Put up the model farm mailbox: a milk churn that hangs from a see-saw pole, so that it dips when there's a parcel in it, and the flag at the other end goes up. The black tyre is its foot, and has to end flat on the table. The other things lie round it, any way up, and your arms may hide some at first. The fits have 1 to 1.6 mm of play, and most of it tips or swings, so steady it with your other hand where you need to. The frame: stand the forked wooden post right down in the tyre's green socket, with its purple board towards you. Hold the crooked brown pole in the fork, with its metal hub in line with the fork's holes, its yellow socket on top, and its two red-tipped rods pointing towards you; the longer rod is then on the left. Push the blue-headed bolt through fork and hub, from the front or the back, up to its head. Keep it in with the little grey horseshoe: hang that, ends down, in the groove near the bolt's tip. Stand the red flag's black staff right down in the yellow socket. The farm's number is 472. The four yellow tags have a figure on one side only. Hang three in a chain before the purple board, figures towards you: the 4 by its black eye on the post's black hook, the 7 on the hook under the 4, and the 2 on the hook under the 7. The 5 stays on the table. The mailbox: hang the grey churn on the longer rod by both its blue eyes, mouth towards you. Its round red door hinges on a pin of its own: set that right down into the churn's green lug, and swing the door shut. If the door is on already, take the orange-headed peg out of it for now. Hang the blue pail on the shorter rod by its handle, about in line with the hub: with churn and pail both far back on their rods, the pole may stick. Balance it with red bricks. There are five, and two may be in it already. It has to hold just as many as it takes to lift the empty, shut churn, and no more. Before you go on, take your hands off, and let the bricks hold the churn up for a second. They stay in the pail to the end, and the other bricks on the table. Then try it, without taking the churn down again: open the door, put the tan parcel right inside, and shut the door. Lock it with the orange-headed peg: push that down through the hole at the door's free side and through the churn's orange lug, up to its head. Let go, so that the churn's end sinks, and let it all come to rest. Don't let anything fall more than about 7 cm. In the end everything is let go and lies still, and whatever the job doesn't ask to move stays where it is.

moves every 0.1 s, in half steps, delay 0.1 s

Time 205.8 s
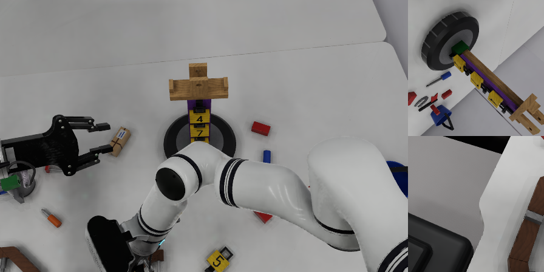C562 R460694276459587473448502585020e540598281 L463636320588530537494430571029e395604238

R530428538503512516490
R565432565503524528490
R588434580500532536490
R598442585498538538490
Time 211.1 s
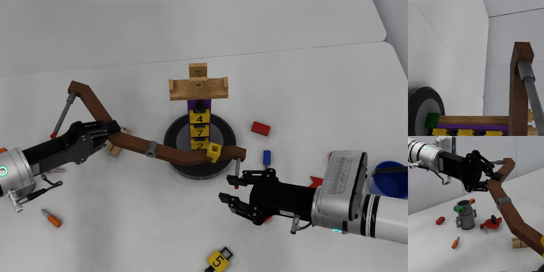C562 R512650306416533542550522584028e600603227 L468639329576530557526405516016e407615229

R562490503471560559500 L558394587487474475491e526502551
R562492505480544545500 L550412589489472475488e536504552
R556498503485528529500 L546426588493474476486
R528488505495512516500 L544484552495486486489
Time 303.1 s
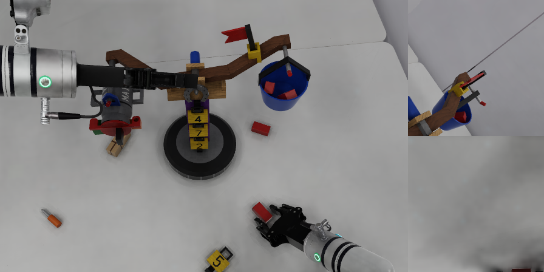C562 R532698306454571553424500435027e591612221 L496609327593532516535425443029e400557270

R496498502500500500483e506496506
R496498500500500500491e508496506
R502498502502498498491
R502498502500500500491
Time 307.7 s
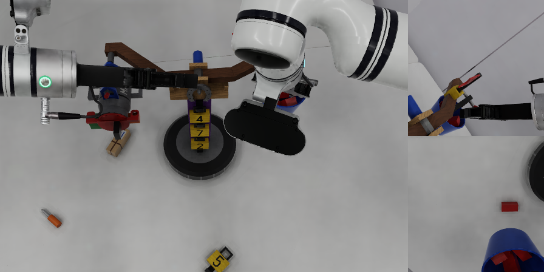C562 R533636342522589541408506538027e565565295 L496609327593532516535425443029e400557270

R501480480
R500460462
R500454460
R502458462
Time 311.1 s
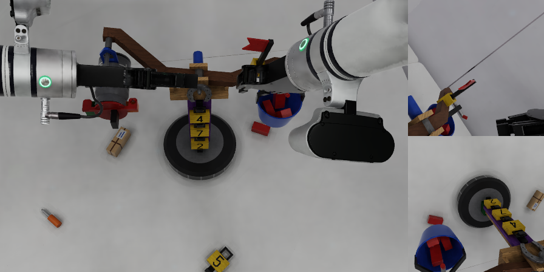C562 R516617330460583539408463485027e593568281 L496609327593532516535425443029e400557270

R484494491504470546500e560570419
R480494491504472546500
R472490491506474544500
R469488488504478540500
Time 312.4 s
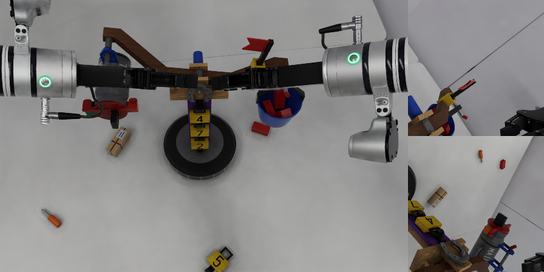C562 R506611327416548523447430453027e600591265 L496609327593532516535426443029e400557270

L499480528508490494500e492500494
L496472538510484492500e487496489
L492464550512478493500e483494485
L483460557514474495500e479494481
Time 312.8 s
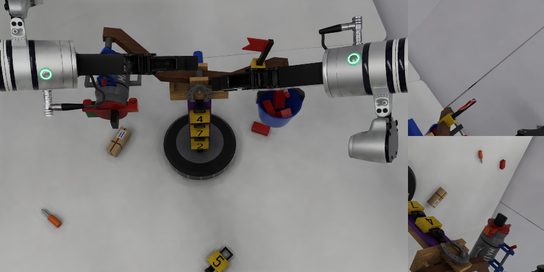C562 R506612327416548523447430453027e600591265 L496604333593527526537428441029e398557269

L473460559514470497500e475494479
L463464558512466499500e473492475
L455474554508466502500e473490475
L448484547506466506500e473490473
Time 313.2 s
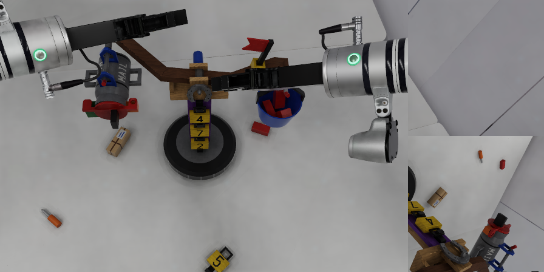C562 R506612327416548523447430453027e600591265 L490596347584521550550434444029e393556264

L442494535503468512500e473490471
L439510521497470516500e474490469
L438524505495472522500e475488469
L439538487491476526500e478488467
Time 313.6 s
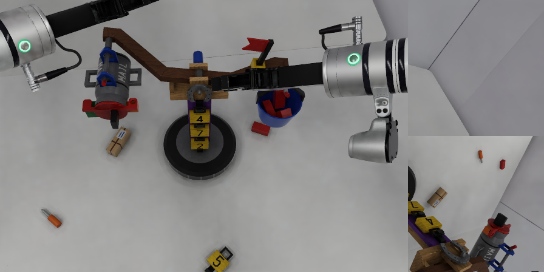C562 R506612327416548523447430453027e600591265 L480595352571528565566441454029e389554259

L441548469489484527500e479486469
L444554455485488529500e479488469
L449560441481490529500e481488469
L453560432480496531500e485488471
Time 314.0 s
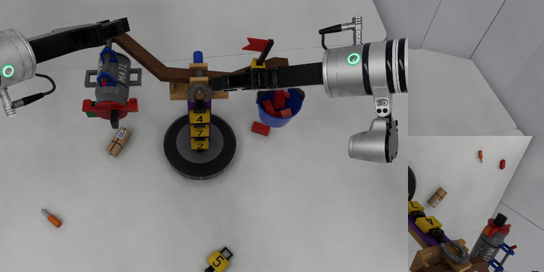C562 R506612327416548523447430453027e600591265 L469605345556546569581453465029e385552253

L456558426482500531500e487488473
L460554426483502527500e489488475
L463548432485504525500e491490480
L469536442487504521500e493492484
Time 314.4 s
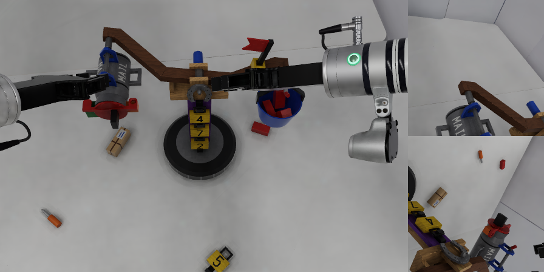C562 R506612327416548523447430453027e600591265 L461616330545564562589467469029e382549248

L478526455491504516500e495494488
L487516471496502508500e496496492
L493506488e498498496
L496502498
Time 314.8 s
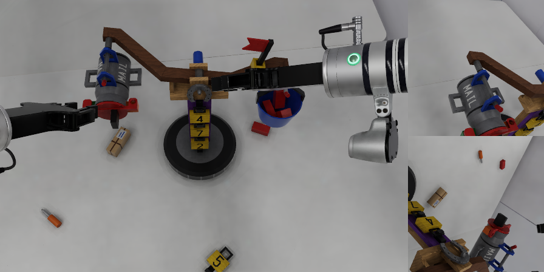C562 R506612327416548523447430453027e600591265 L457620322540571557591474469029e381548246

hold
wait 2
L510514504490494508500
L520528509479488515500
L529522511467480526500
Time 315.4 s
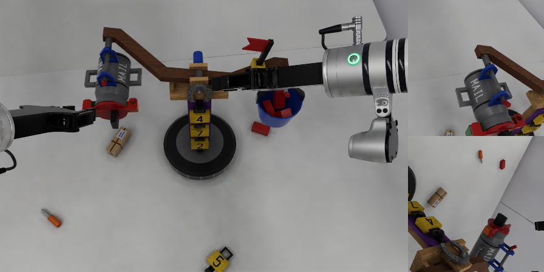C562 R506612327416548523447430453027e600591265 L457623323534576555594476474029e385548251

L527516511456472534500
L540510510460476534500
L548514506466478530500
L540524506477486523500
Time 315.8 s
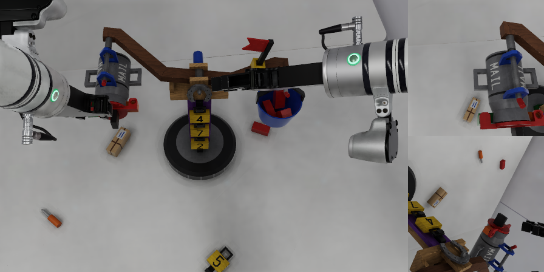C562 R506612327416548523447430453027e600591265 L460628326506594535600494499029e407545272

L532530506485492515500
L514522501492496508500
L508508498
hold
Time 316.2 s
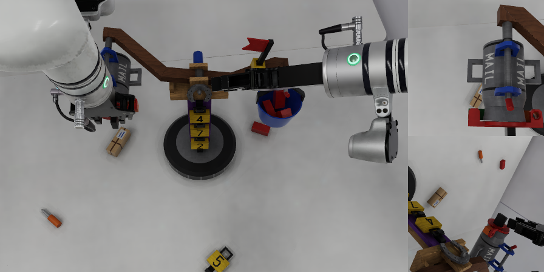C562 R506612327416548523447430453027e600591265 L464632326495597526600504505029e423547280

hold
hold
L500514504
L500528508
L500534508
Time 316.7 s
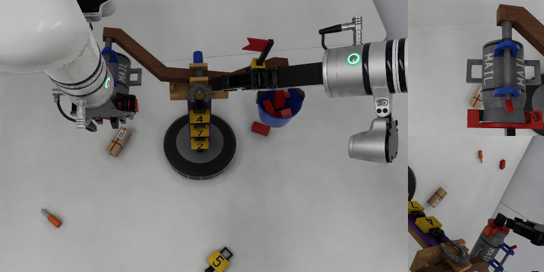C562 R506612327416548523447430453027e600591265 L464634327495597526600504505029e423548280

L500532506
L500528506
L500524506
L500514504
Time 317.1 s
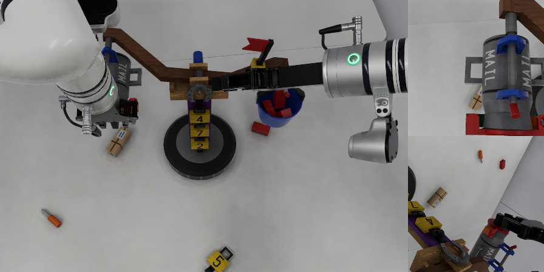C562 R506612327416548523447430453027e600591265 L464640328495597526600504505029e424551281

L500506500
L500502500500500498478
L500502500500500498478
L498500500500500500487
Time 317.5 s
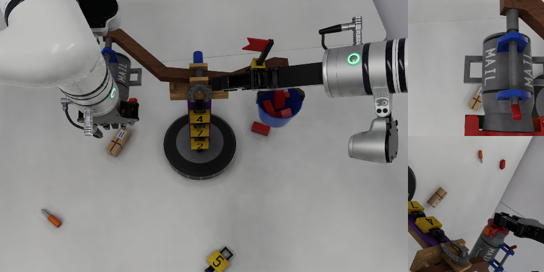C562 R506612327416548523447430453027e600591265 L464641328495597525600503505015e424552281

hold
hold
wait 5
L494500494502522500500
L489500485502544500500
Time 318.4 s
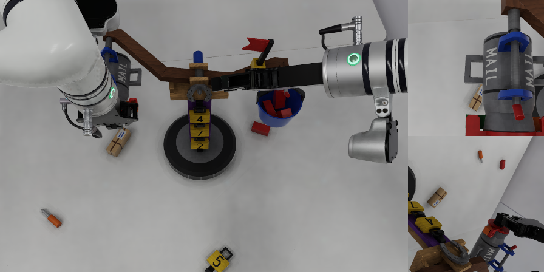C562 R506612327416548523447430453027e600591265 L464641328497596526600504497010e420552280

L475502479500562498500
L467502478502576498500
L463502480502570498500
L465502484500564498500
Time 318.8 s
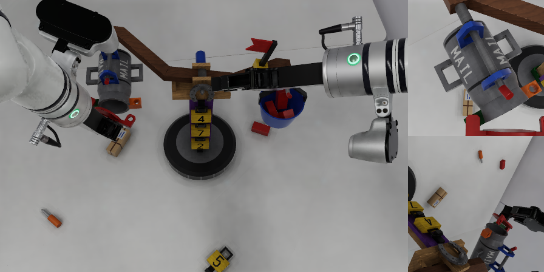C562 R506612327416548523447430453027e600591265 L459641324511596525585505447010e408552274

L464502490500558498500
L466502496500554496500
L466502500500552498500
L468502500498550498500
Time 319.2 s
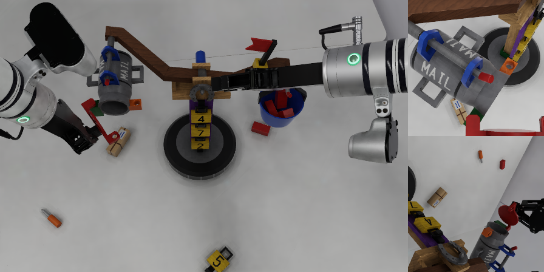C562 R506612327416548523447430453027e600591265 L454641322520596520556505417010e399554270

L470502503498552498500
L472504505498552498500
L476506507498548498500
L480504509498544498500
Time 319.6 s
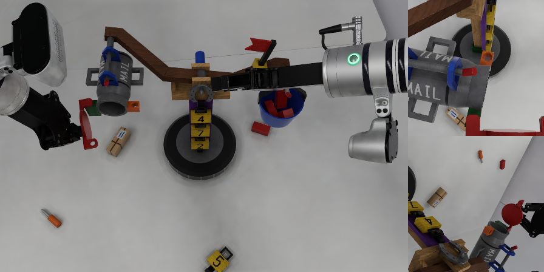C562 R506612327416548523447430453027e600591265 L447641324527596509513506401010e399558270

L488502507498534498500
L496500506498522498500
L500500502500510500500
hold
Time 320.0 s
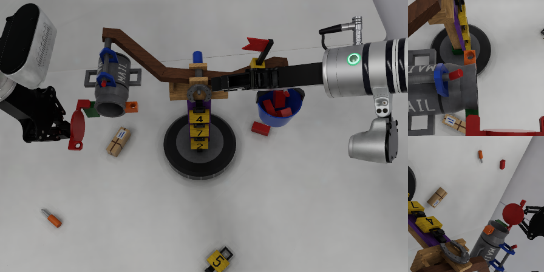C562 R506612327416548523447430453027e600591265 L444641325529596503495505400010e402560272

hold
hold
hold
hold
L500500500500500500508
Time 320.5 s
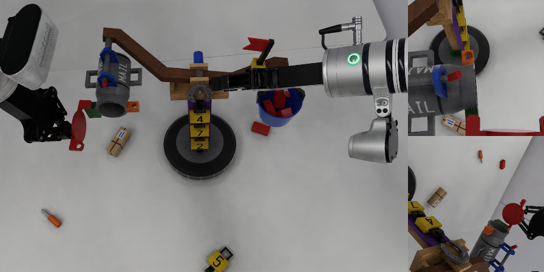C562 R506612327416548523447430453027e600591265 L445641325529596503494505400010e402560272

L500500500500500500508
L500500500500500500506
hold
hold
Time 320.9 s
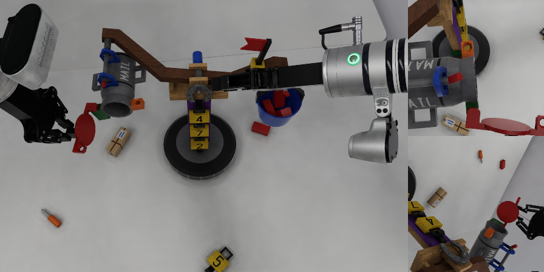C562 R506612327416548523447430453027e600591265 L445641325529596503494505400016e402560272

hold
hold
L494484500
L490466500
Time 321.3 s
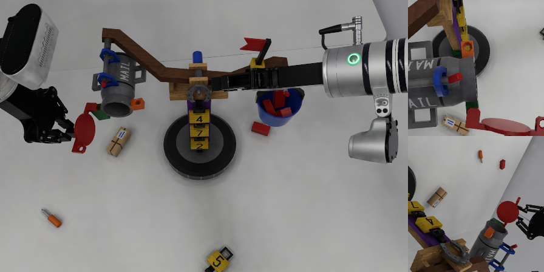C562 R506612327416548523447430453027e600591265 L445641325529596503494505400016e402559272

L488460499
L490464500
L494478500
L498492500
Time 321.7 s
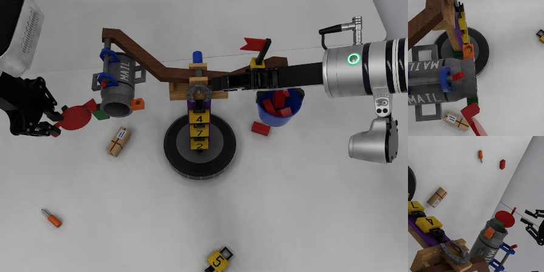C562 R506612327416548523447430453027e600591265 L443634325529596504494505400016e402556271

hold
hold
hold
hold
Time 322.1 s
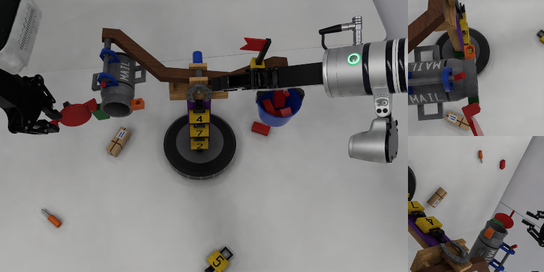C562 R506612327416548523447430453027e600591265 L442634325529596504494506400016e401556271

hold
L504512490496484498522
L507526480494468498522
L507538472492448496514
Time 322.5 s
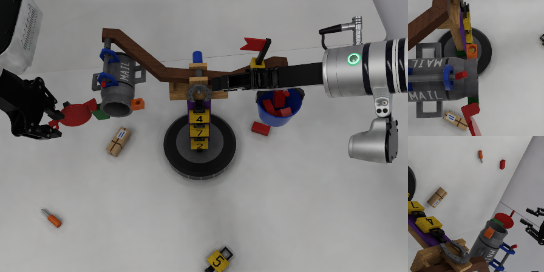C562 R506612327416548523447430453027e600591265 L444636323530595505507503400036e399557269

L506546468490434494500
L501544470490428492500
L501540474489424489500
L499534482489422487500
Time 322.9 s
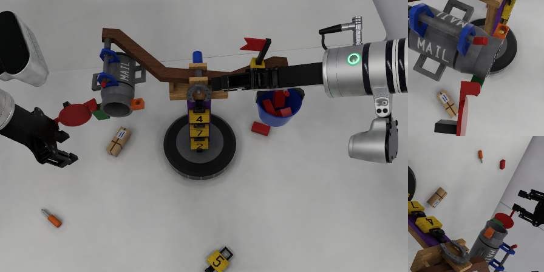C562 R506612327416548523447430453027e600591265 L446643317531594512551494414038e392559263

L499534484489420485500
L496530490487420481500
L496528492487422479500
L494526498487420479500
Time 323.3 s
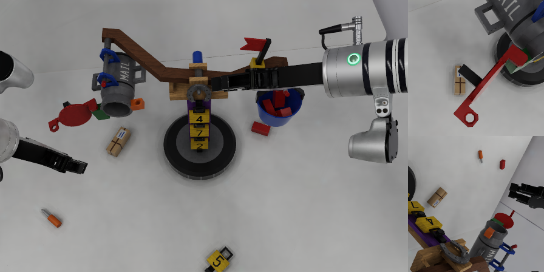C562 R506612327416548523447430453027e600591265 L446651315532592523592476468038e386560256

L496524500487420477500
L494522504487422473500
L492524504485422471500
L490526506483422469500
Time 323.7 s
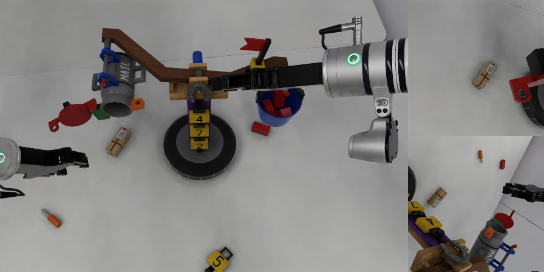C562 R506612327416548523447430453027e600591265 L444655316533588533586457529038e383563252

L494526508484422467500
L494526510484420463500
L495526512484418461500
L496530510482418457500
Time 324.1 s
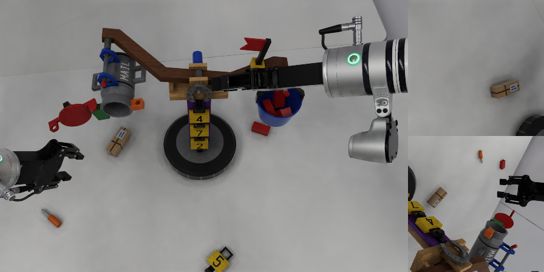C562 R506612327416548523447430453027e600591265 L443659318533585542546447571038e382570247

L498532510482420455500
L495536512482418453500
L497538514482420451500
L501544514483422447500
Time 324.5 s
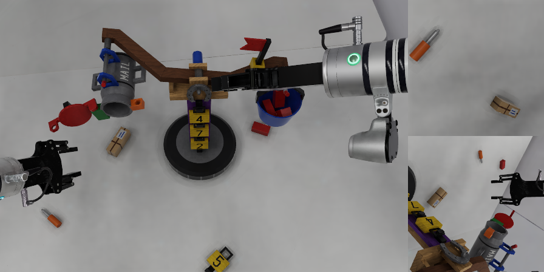C562 R506612327416548523447430453027e600591265 L441665322532578553469456584038e384587238

L503546516483422445500
L511552521483428445500
L517554525485434445500
L519546523488450457500
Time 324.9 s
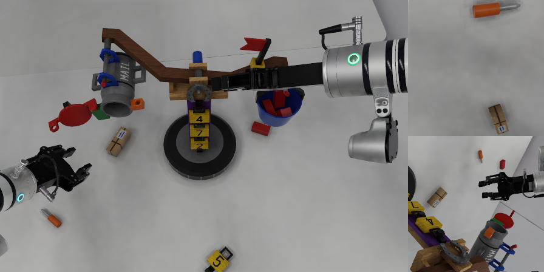C562 R506612327416548523447430453027e600591265 L441673327531573560423482561038e391601231

L519540521491466470500
L513520513497484484500
L506506504498494496500
L502500502
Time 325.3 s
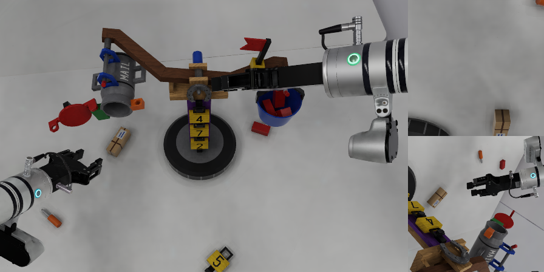C562 R506612327416548523447430453027e600591265 L444679330531571563410500544038e399609229

hold
hold
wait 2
L507520516
L512542535
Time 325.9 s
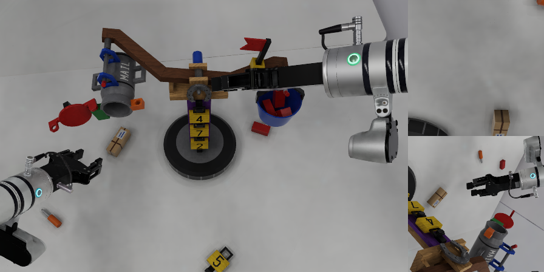C562 R506612327416548523447430453027e600591265 L444680331530571564410500543038e400610230

L524562545
L534570552
L534556542
L526534535
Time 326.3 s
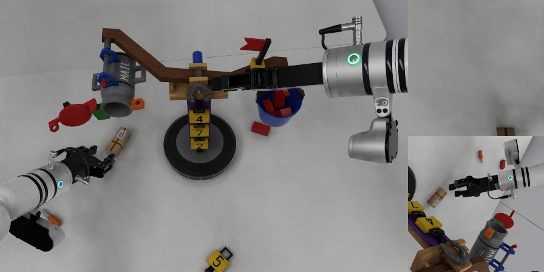C562 R506612327416548523447430453027e600591265 L447692339530571563410500543038e406612240

L517522527
L511518521
L508510510
L504502504
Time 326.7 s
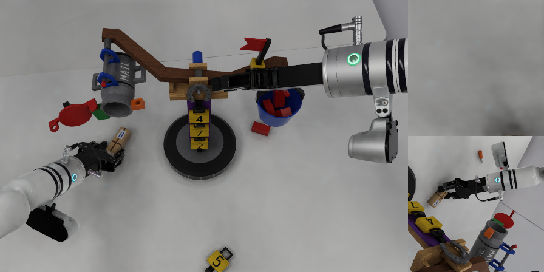C562 R506612327416548523447430453027e600591265 L451697344530571564410500543038e411611247

L500500500500502500474
L498502500500502500474
L496502500500498500483
L496502500500498500489
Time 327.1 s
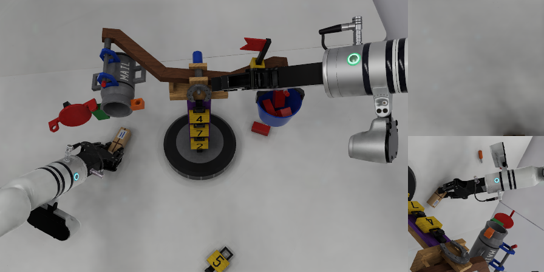C562 R506612327416548523447430453027e600591265 L451697344531571563410500544023e412611247

L498500498500502500489
L498500500498500500489
L498502500
L500502500
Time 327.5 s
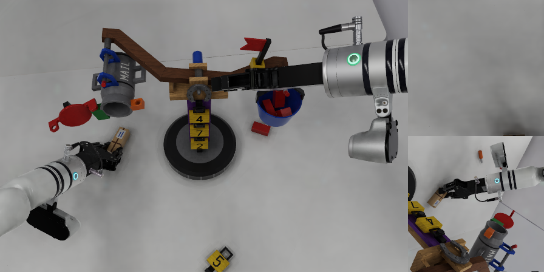C562 R506612327416548523447430453027e600591265 L451697344531571563410500544023e412611248

hold
hold
hold
hold
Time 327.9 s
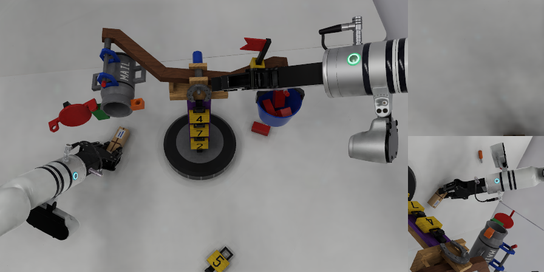C562 R506612327416548523447430453027e600591265 L451697344531571563410500544023e411611247

L496486492
L495472486
L491464480
L491466474
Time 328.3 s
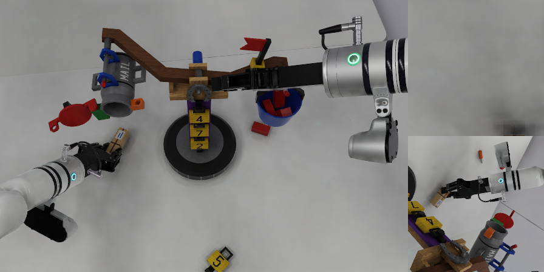C562 R506612327416548523447430453027e600591265 L451693342531571563410501544023e408611243

L506482450502506500490
L521496431502512500490
L519510435500506500490
L510510454
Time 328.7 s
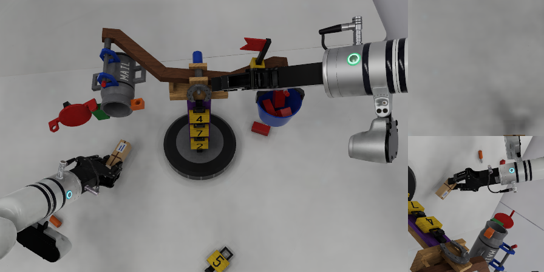C562 R506612327416548523447430453027e600591265 L453691332534571562412500548023e405613235

L507504476
L504498494
L504496502
L504496504
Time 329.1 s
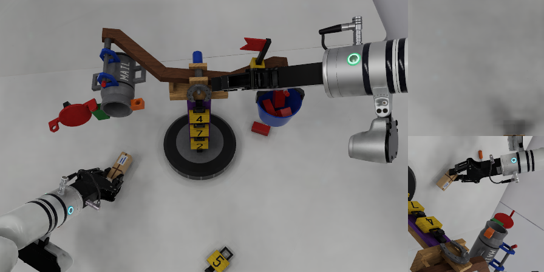C562 R506612327416548523447430453027e600591265 L454693327534571561412500548023e406614230

L502496504
L502494504
L500496502
hold
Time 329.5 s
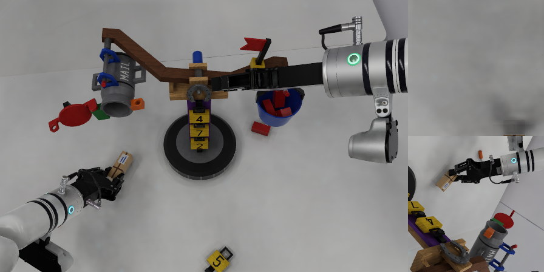C562 R506612327416548523447430453027e600591265 L454692327534571562412500548023e406614230

hold
hold
L500512500500504500490
L500522500500508498490
L496522502498508500490
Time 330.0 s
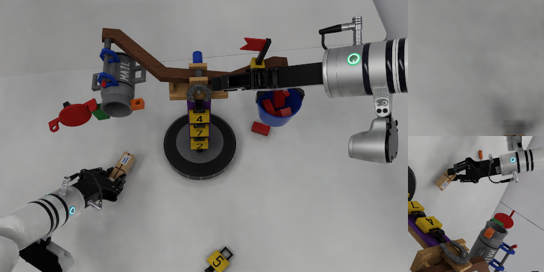C562 R506612327416548523447430453027e600591265 L455695326537571560414501551023e405614232

L492514508
L496506508
L498504502
hold
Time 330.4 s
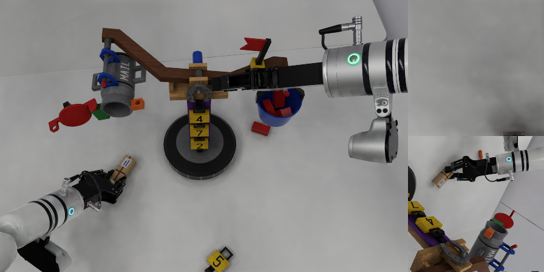C562 R506612327416548523447430453027e600591265 L455696327537571559415501552023e404612235

hold
hold
L498500502500502500514
L498500502500502500509
L496500502500500500505
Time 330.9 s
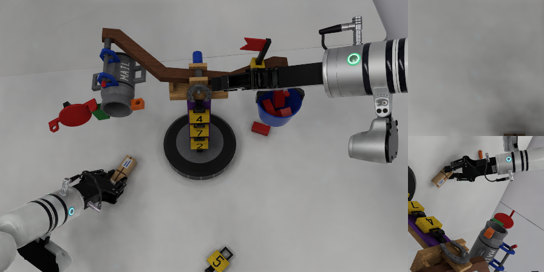C562 R506612327416548523447430453026e600591265 L455696327538571559415501553029e403611236

hold
hold
hold
L491484486
L483468473
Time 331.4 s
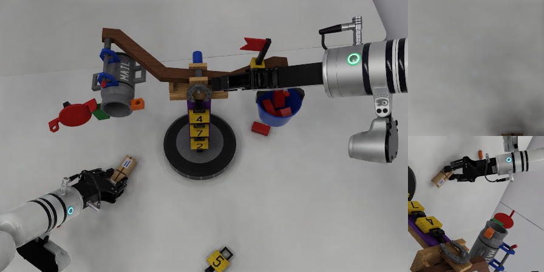C562 R506612327416548523447430453026e600591265 L454695327538571559415501553031e402610235

L482460467492502502500
L484460467484502503500
L497446482468502508507
L509442488451500514507
